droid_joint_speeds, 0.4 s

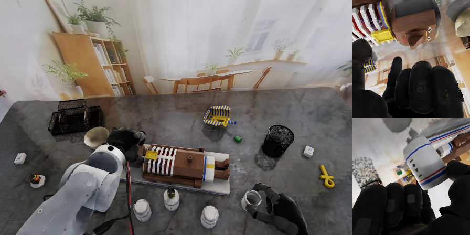R joints -37 -30 -48 -100 18 0 -89, 322 -242 74, 47 81 -34, -87 50 -1, 42, tips -24 -117 220, -7 -169 204, -6 -114 116, 1 -118 100, 4 -112 83. L joints 90 -65 -64 -114 82 16 -34, 451 105 141, 8 -42 -90, 98 18 1, 43, tips -26 141 199, -14 189 192, -14 134 98, -5 130 90, 3 129 80. Camera 93 -19 711, 66 1 -75, -1 -100 -2

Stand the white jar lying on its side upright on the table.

[-0.11, -0.09, 0.06, 0.15, 0.02, -0.12, -0.03, 1.00, 0.000, 0.000, 0.000, 0.000, 0.000, 0.000, 0.000, 0.000, 0.000, 0.000, 0.000, 0.000, 0.000, 0.000, 0.000, 0.00, 0.00, 0.00, 0.00, 0.00, 0.00, 0.00, 0.54, 0.000, 0.000, 0.000, 0.000, 0.000, 0.000, 0.000, 0.000, 0.000, 0.000, 0.000, 0.000, 0.000, 0.000, 0.000]
